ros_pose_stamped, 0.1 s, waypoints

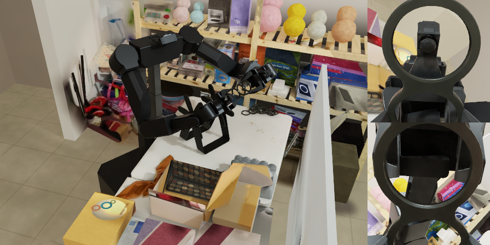R 597 96 418, 0 98 21, 74 14 -66, 50. L 634 103 462, 1 -98 -21, -69 -15 70, 51. Base. Camera 1569 -963 1233, -65 51 -56, 62 79 0
right_pose: {position: {x: 0.5967, y: 0.0963, z: 0.4184}, orientation: {x: -0.575, y: -0.253, z: -0.314, w: 0.712}}
right_gripper: {position: 0.0501}
left_pose: {position: {x: 0.6345, y: 0.1032, z: 0.4617}, orientation: {x: 0.721, y: -0.288, z: 0.238, w: 0.583}}
left_gripper: {position: 0.0507}
base: {forward: 0.0000, left: 0.0000, turn_left: 0.000}

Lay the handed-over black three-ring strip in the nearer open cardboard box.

right_pose: {position: {x: 0.5967, y: 0.0962, z: 0.4184}, orientation: {x: -0.573, y: -0.253, z: -0.315, w: 0.713}}
right_gripper: {position: 0.0403}
left_pose: {position: {x: 0.6345, y: 0.1032, z: 0.4614}, orientation: {x: 0.717, y: -0.290, z: 0.238, w: 0.587}}
left_gripper: {position: 0.0639}
base: {forward: -0.0001, left: 0.0000, turn_left: 0.001}
